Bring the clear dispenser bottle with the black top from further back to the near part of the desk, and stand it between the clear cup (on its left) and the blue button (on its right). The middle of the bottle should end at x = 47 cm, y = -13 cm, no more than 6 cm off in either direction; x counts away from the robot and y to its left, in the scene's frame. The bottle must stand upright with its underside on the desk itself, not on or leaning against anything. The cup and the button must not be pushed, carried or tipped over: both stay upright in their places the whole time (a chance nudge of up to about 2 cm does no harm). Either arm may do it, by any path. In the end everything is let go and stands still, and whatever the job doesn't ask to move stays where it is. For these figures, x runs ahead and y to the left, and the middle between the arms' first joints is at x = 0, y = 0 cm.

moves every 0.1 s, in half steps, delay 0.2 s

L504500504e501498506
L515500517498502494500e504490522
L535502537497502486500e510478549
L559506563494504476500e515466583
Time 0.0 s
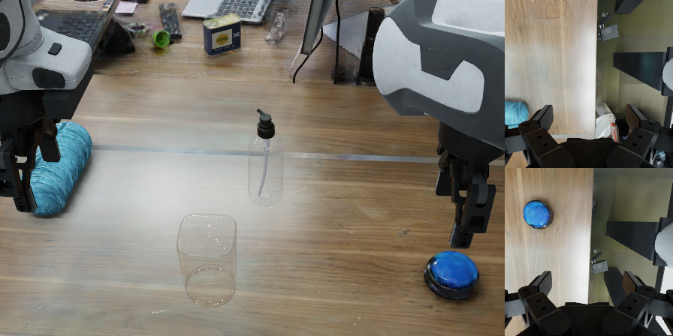C541 R561634384500600495495495400085e553545270 L437630396500600499492499400085e428546278

L580514590493504468500e520456621
L594524615491504461500e525452656
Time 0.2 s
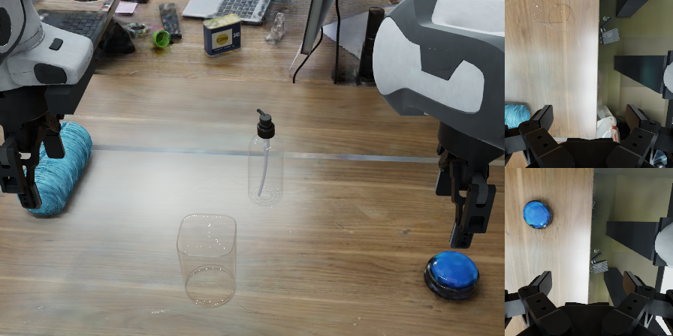C541 R561634384500600495495495400085e553545270 L441629398506600500492500400085e428544281

L602536638490504455500e528456686
L606548658490502451500e528466712
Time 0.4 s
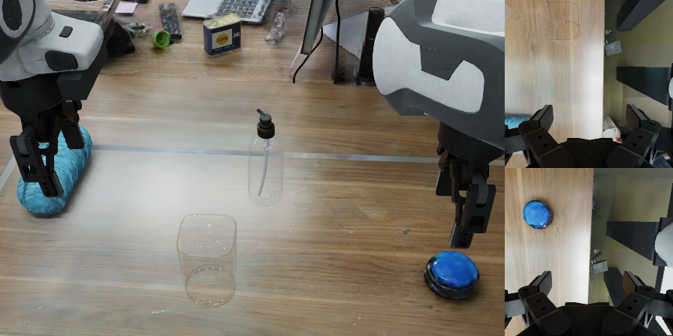C541 R561634384500600495495495400085e553545270 L448630405516599499491500400085e429541288

L609560672492500449500e523482729
L608572682493496446500e516502738
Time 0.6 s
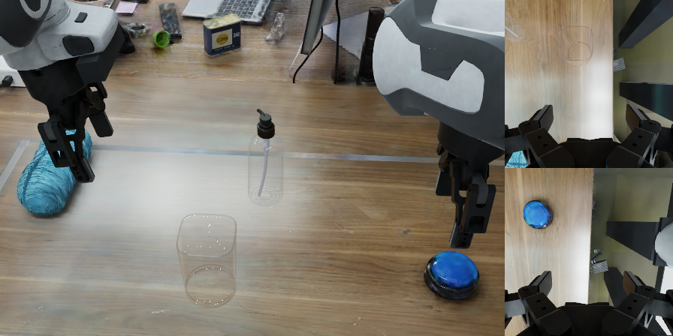C541 R561634384500600495495495400085e553545270 L456631414528596498491500400085e431539300

L604582686495492446500e510524736
L596592685495490446500e505544728
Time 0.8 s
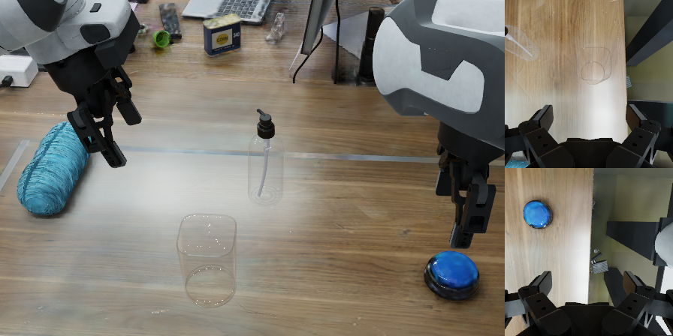C541 R561634384500600495495495400085e553545270 L465635426541591497493500400085e432538315

L587598675498486450500e500560715
L576598664500484452500e494572695
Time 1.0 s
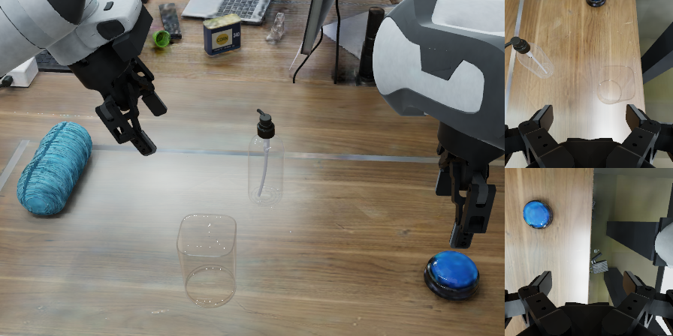C541 R561634384500600495495495400085e553545270 L472641438553584498496500400085e433539330

L561594647500482458500e488578668
L547582627501482464500e486576640
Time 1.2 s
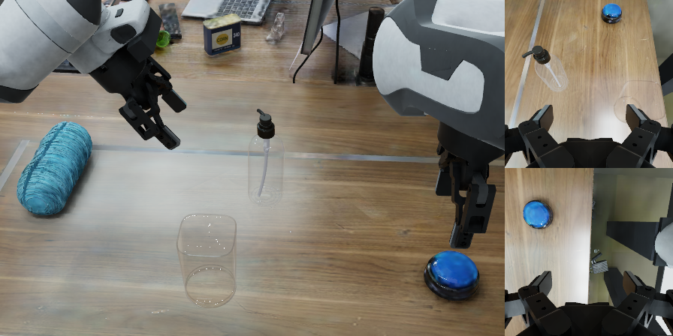C541 R561634384500600495495495400085e553545270 L478648449563577500500500400085e433543343

L533566602501484470500e487566607
L522544574502490478500e488550575
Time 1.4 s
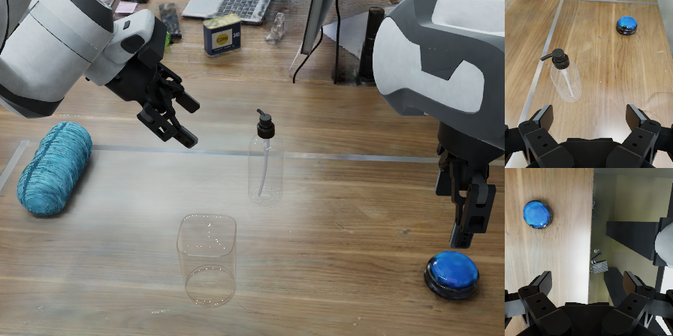C541 R561634384500600495495495400085e553545270 L482655458570571503505499400085e433548354

L514524547503494488500e492532545
L508508529503498492500
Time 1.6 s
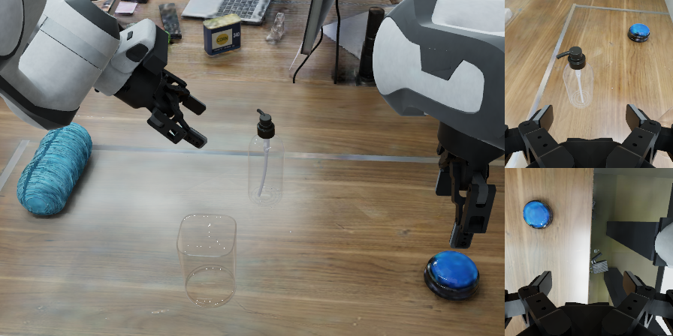C541 R561634384500600495495495400085e553545270 L484660463574567506509499400085e432552360

L506500520504498496500
L505498514
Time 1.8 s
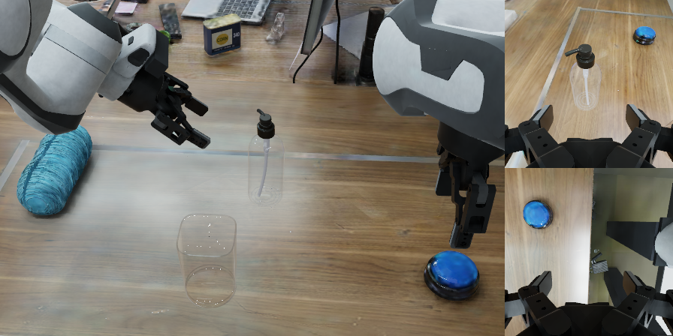C541 R561634384500600495495495400085e553545270 L484661466575566506509498400085e432553363

L503500510
L503502508
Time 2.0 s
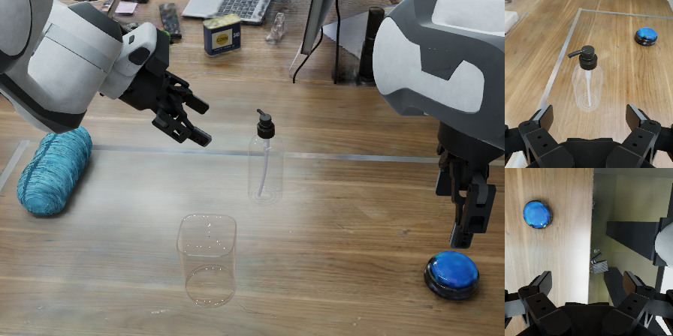C541 R561633384500600495495495400085e553545270 L484660466575566507509499400085e432554363

L502504506
L502504506
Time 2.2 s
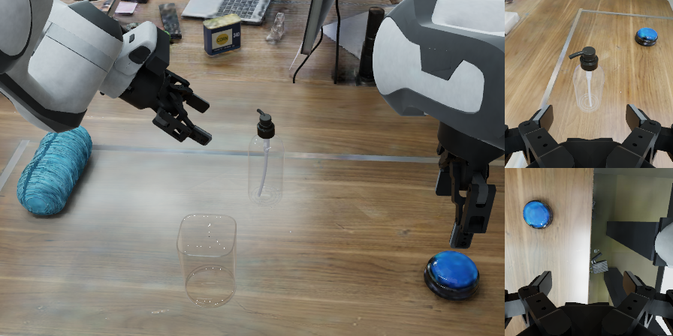C541 R561633384500600495495495400085e553545270 L484660466575566507509499400085e432554363

L502504506
L502504506
L502504506
L501504506
L500506504
